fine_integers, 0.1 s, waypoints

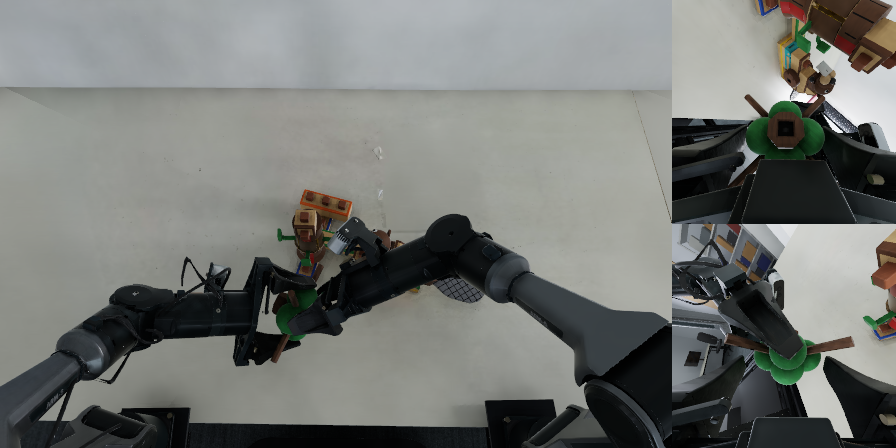R 172 39 188, -23 82 -52, 60 -30 -74, 99. L 170 60 174, 15 -87 -46, 68 -25 69, 91. Camera 2 2 849, 42 1 -91, 1 -100 0
17245,3861,18791,-19568,-8187,-1490,9901,17017,6031,17432,18833,8519,-3220,9139

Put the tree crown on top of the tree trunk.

17429,4901,18130,-19771,-8144,-1856,9940,17068,6040,17441,18803,8455,-3169,5064
